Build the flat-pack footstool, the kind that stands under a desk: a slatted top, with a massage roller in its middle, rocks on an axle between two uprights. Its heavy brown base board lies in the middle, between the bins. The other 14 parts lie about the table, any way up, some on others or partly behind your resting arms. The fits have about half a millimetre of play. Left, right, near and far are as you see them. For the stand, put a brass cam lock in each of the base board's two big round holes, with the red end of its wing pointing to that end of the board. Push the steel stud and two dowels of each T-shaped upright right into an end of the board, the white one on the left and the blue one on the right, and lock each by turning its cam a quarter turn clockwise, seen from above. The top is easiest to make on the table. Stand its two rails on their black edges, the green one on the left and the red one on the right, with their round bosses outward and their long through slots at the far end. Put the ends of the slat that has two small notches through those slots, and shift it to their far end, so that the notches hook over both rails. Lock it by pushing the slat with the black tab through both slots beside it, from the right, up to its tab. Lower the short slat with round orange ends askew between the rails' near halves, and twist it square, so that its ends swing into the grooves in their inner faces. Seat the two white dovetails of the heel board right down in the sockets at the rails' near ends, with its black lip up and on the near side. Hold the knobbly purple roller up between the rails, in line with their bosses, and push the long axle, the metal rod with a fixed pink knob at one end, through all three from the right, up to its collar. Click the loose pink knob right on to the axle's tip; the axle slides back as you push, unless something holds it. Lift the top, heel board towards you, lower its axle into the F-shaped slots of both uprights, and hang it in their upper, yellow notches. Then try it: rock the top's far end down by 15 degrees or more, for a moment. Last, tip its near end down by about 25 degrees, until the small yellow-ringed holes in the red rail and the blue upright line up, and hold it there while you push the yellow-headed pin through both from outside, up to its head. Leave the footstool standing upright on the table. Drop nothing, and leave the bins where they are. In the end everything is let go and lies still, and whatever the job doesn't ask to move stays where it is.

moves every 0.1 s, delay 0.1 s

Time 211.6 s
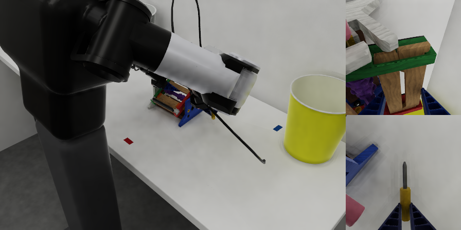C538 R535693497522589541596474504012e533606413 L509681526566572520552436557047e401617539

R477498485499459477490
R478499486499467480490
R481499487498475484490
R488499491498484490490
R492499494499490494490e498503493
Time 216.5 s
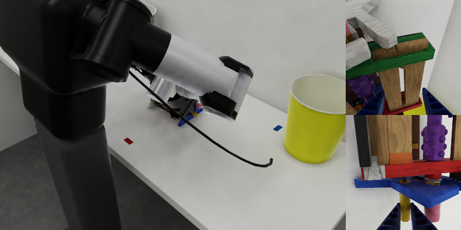C538 R517692498525580554556442560018e531609413 L509680526566572520552436557052e401617540

R503501498
R500492493 L493494497
R496483488 L486486495
R497464497502495503479 L483479505490501506460
R500449507503489506479 L484477516482502511460
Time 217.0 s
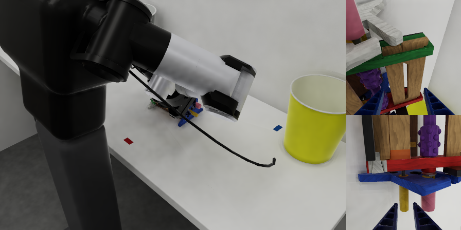C538 R515687495523581554555443561015e533606411 L503679525563576517555441559047e399615541

R505463510503493502492 L497474522490500505467
R505474517507486505500e510474482 L498487521489500507485e503477511
R501487512505488506500e506481483 L497495513487501508500
R516478517508488505500 L498492529487499509500
R501487512505488506500 L498494518488500507500
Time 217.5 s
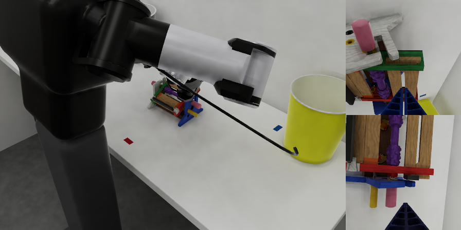C538 R516671501502577564547443567000e539592404 L497673532548588494565470569004e399600550

R516506514507491503500 L497503529486498510500
R503525518510483507500 L491516527479501516500
R512526509506490504500 L498514526488498509500
R511518503502497501500 L504511513497497501500
R501508502 L503505501
